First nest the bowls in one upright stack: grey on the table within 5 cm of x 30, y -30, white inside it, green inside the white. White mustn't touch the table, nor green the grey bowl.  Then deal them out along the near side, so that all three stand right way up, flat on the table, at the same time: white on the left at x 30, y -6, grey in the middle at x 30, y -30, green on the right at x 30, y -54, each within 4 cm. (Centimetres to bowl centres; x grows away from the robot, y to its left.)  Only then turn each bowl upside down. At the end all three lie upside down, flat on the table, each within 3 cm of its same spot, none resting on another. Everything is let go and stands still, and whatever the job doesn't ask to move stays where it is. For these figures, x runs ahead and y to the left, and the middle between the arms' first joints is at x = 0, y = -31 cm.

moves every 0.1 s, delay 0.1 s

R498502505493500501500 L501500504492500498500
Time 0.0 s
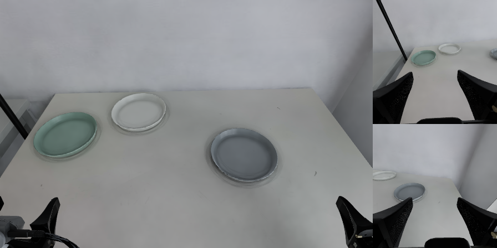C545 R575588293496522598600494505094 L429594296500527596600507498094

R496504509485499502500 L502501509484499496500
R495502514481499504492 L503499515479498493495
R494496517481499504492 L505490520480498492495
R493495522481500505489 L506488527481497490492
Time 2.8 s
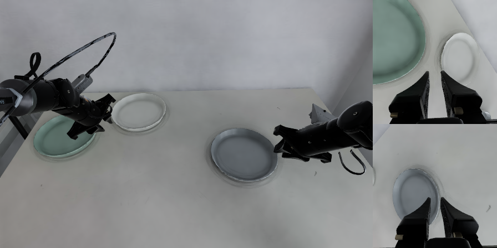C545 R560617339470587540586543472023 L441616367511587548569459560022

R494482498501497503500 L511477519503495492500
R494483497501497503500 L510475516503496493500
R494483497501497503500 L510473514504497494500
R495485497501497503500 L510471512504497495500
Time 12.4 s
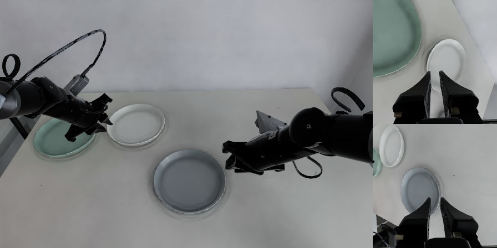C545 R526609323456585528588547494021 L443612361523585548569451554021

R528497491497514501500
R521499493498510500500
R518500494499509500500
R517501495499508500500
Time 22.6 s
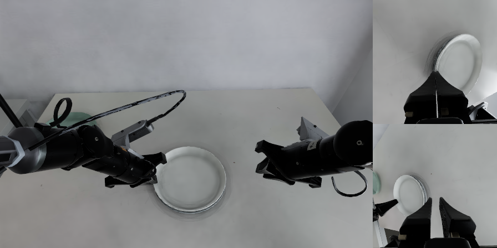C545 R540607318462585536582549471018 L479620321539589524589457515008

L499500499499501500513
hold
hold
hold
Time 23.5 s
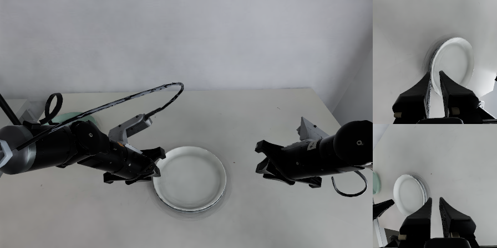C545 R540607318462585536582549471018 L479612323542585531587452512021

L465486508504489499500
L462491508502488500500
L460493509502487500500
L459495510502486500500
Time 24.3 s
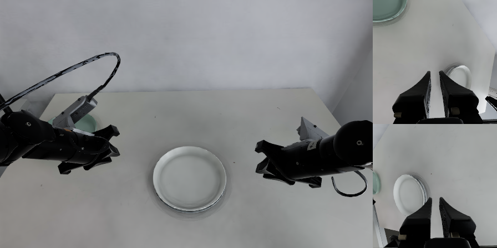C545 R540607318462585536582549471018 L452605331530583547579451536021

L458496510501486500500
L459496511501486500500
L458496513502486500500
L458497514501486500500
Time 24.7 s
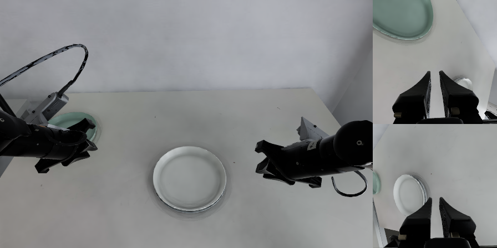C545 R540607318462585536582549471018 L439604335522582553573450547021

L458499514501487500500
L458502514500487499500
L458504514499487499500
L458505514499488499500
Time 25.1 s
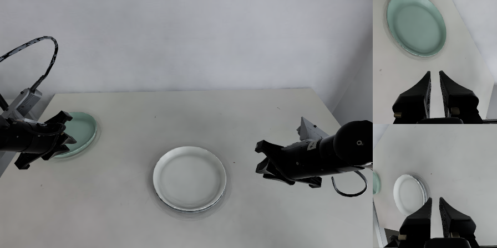C545 R540607318462585536582549471018 L425604339514582555565450558021

L458507514498488499500
L458509513498489499500
L462509512498490499500
L473506508499493499500
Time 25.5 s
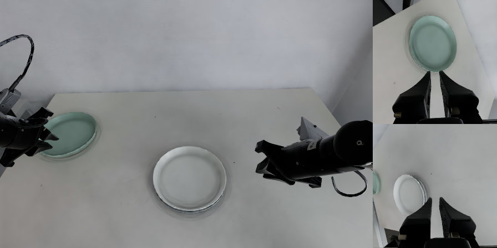C545 R540607318462585536582549471018 L411608344508584554556451567021

L478505507500494499500
L481505506500495499500
L481504506500496500500
L483503506500496500500
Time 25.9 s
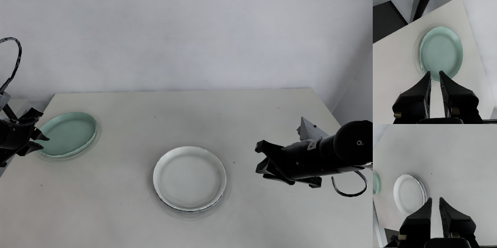C545 R540607318462585536582549471018 L405610346506585553552452571021

L486501505500497500500
L489500504
L490500504501497500500
L491500503
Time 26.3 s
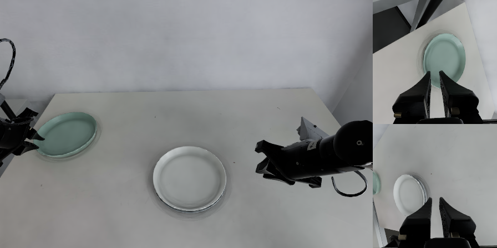C545 R540607318462585536582549471018 L401612347505585553550452572021

L491500503500498500500
L490499504501498500500
L493498503
L496497501
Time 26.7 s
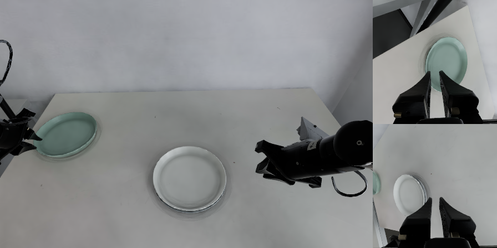C545 R540607318462585536582549471018 L398613348504585552549453573021

L499496501
L499496502
L499496502
L499496502
L500496501
L500497500
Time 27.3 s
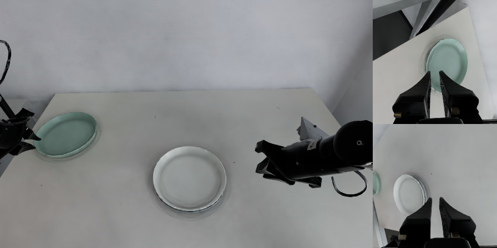C545 R540607318462585536582549471018 L398613348504585553548452573021

L500498500
L500498500
L500498500
hold
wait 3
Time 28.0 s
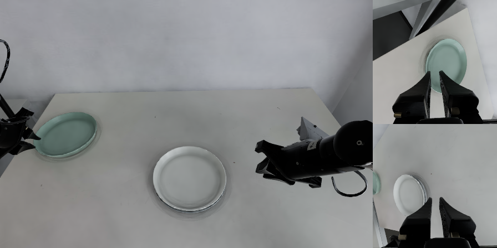C545 R540607318462585536582549471018 L398612348504585553548452573021

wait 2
L499509498497499499500
L498517497496499498500
L498521496495499497500
L498522496494499497500
L499520498495499498500
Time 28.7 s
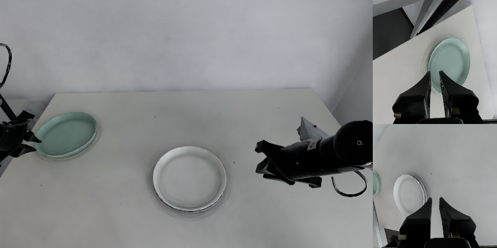C545 R540607318462585536582549471018 L397616347505586550547454575021

L500516499496500498500
L500514501497500498500
L500513501497500499500
L501513501497500499500
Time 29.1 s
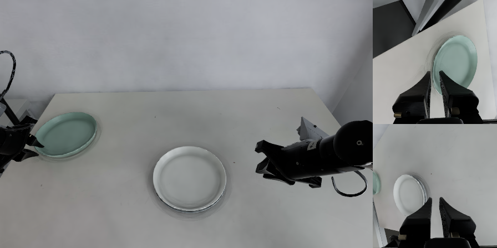C545 R540607318462585536582549471018 L397620347506588547546455577021

L501513502497500499500
L501510502
L501507501
L501505501
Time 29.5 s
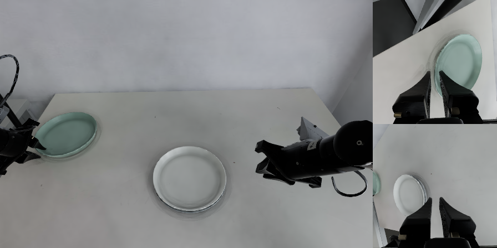C545 R540607318462585536582549471018 L397622347507589546545456578021

L501504501
L501504501
L501504501
L501503500
L500502500
hold
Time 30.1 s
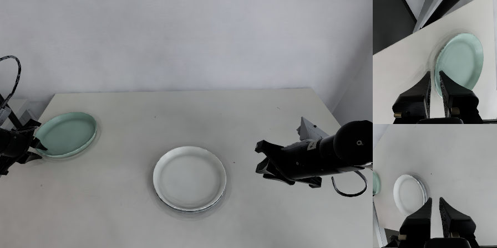C545 R540607318462585536582549471018 L398623347507589545545457578021

hold
hold
hold
L500500500500500500479
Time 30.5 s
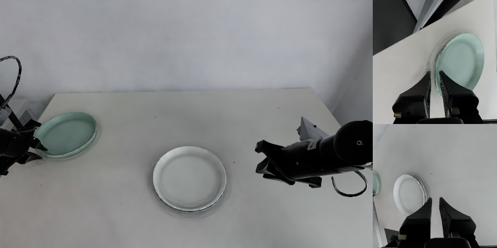C545 R540607318462585536582549471018 L398623347507589545545457578021

L500500500500500500479
L500500500500500500492
hold
hold
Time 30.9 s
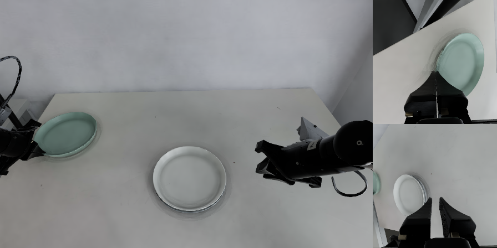C545 R540607318462585536582549471018 L398623347507589545545457578003

hold
L500483500504500502498
L500467500507500504498
L509456497510502505498
L518454494510504505498
L531470490506507503498
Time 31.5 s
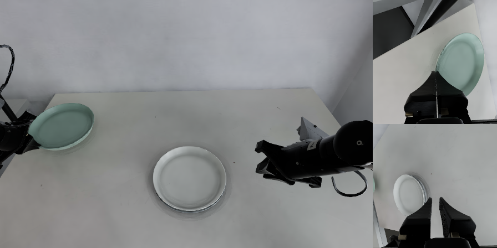C545 R540607318462585536582549471018 L399612347503585553549452573003

L540484488503509501498
L544494486501510500498
L531498489500507499498
L530498490500507500498
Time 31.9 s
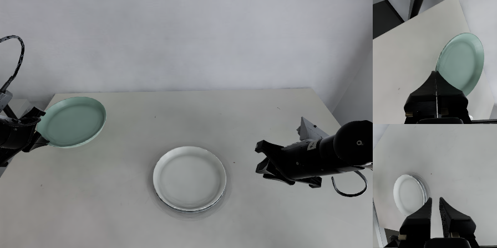C545 R540607318462585536582549471018 L412608343508584554557451567003

L534497489501508500498
L541497487501510500498
L529498490501508500498
L528498491501508500498
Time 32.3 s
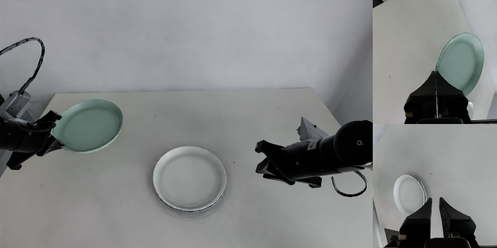C545 R540607318462585536582549471018 L423606340514583553563451560003

L532498490501509500498
L540498488501511500498
L529499491501508500498
L528500491501508500498
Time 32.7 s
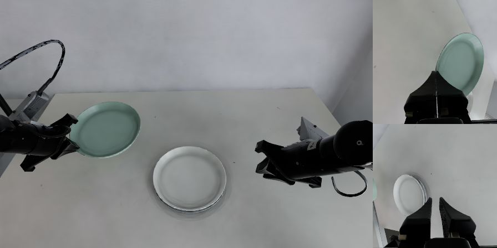C545 R540607318462585536582549471018 L435605336521583552570450551003

L532501490501510500498
L539501488500512499498
L528501491500509499498
L529502491500509499498
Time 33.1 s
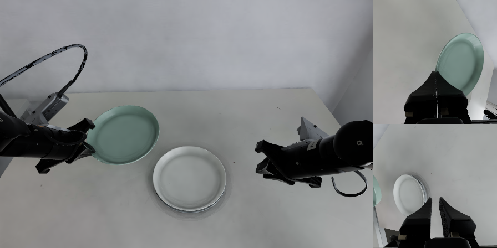C545 R540607318462585536582549471018 L445605333527582550575449542003

L534504488499511500498
L541504486499514499498
L529504490499509499498
L528505491499509500498
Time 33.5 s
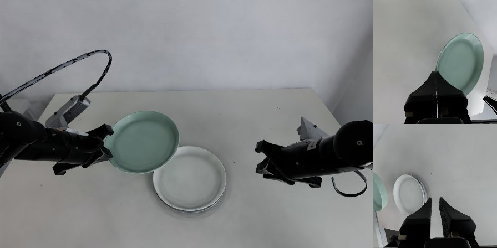C545 R540607318462585536582549471018 L456605329534582545580449532003

L533506490499511500498
L537506489499513500498
L528506492499509500498
L523507494498508500498
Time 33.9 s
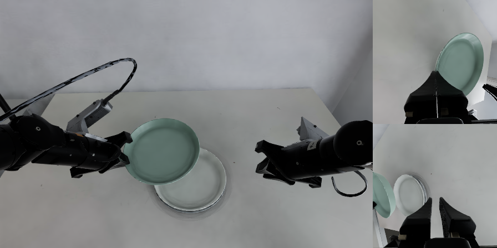C545 R540607318462585536582549471018 L467606324540583540583449521003

L521506497499507500498
L520506497499506500498
L518505498499505500498
L515504499499504500498
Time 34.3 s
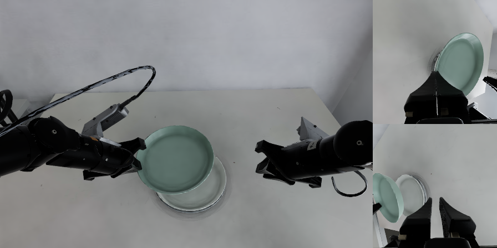C545 R540607318462585536582549471018 L473607322543583535585449515003

L512504500499503500498
L510504500499503500498
L509504500
L509504500500503500498
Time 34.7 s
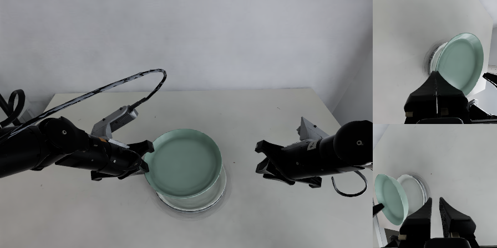C545 R540607318462585536582549471018 L477607321545583533585449512003

L510504500
L507503501
L505502502
L502502503
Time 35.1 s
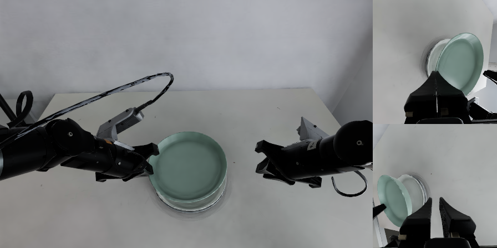C545 R540607318462585536582549471018 L479608320545583532586450510003

L502502504
L501502503
L501502503
L501501503
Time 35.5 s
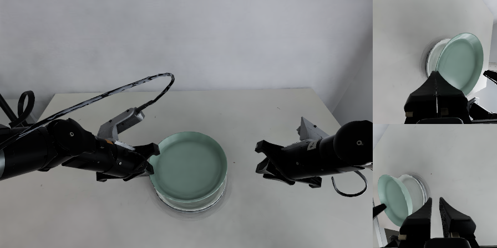C545 R540607318462585536582549471018 L479608320545583532586450510003

L501501502
hold
hold
hold
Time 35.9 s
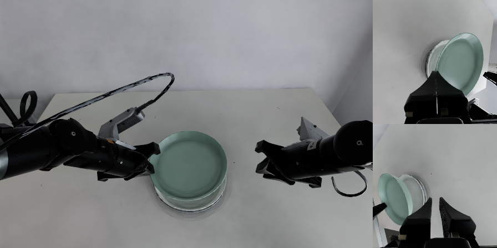C545 R540607318462585536582549471018 L479608321545583532586449511003

hold
L502508500497501501498
L505517501494501502498
L504523500493501503498
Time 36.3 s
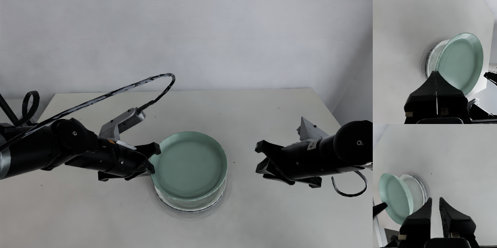C545 R540607318462585536582549471018 L479611321544584530586450512003

L502524498492500503498
L500518498494500503498
L500512499496500502498
L500505498498500501520
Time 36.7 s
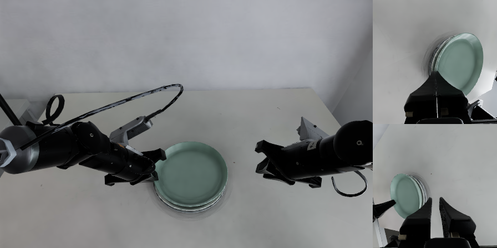C545 R540607318462585536582549471018 L480617321542587524587454515003

L499502498499500501520
L498502497499500501513
L498502497
L498502497
